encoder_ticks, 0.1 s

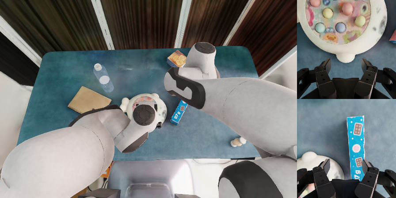R joints 7 19 2 -120 5 135 -9, 562 -154 128, -6 7 -100, -52 -85 -2, 64. L joints -40 9 9 -149 12 164 -90, 400 12 78, 14 0 -99, 5 -100 0, 62. Camera 199 -22 869, 41 4 -91, 7 -100 -2
2123,2263,2065,686,2108,3588,1945,64,1591,2147,2147,350,2185,3917,1022,62

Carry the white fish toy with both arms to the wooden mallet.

2153,2308,2072,762,2081,3539,1979,64,1580,2161,2159,335,2216,3949,998,62
